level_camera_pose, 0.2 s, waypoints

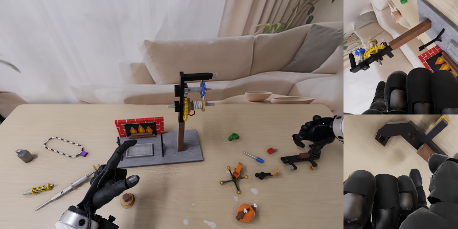R 495 561 366, -2 96 -27, 9 -27 -96, 24, tips -10 -135 200, 8 -164 201, -4 -123 119, -5 -129 104, 21 -117 97. L -82 428 219, 95 -17 26, -22 20 95, 94, tips -69 97 197, -43 217 202, -4 127 108, 4 136 94, 15 128 80. Camera 622, -1 72 70, 100 1 0
R624640342498596473509473404024t500500500i500500500m500500500r500500500l500500500 L479607305595483526478520595094t500500500i500500500m500500500r500500500l500500500

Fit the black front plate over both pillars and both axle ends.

R624642341499596472509472404026
